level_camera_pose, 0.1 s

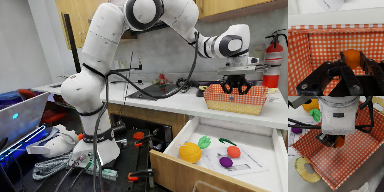R 437 275 686, 2 100 -1, -77 2 64, 32. Camera 527, -3 28 96, 99 12 0
R609569422502600499423502564032

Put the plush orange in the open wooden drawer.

R605548420500600500423500564000
